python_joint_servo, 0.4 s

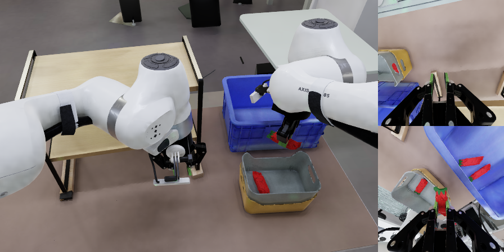R joints 4 -20 2 -135 -1 115 -38, 432 -365 163, 0 0 -100, 70 -71 0, 22. L joints -45 7 -4 -109 -4 120 138, 383 -66 155, -2 -9 -100, 10 99 -10, 32. Camera -69 -11 806, 68 -11 -73, -16 -99 0
right.servo_j([0.070, -0.343, 0.034, -2.364, -0.022, 2.007, -0.660])
right.gripper.move(0.022)
left.servo_j([-0.794, 0.114, -0.063, -1.906, -0.063, 2.088, 2.414])
left.gripper.move(0.032)

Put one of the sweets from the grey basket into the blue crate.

right.servo_j([0.045, -0.172, 0.047, -2.133, -0.018, 1.927, -0.491])
right.gripper.move(0.000)
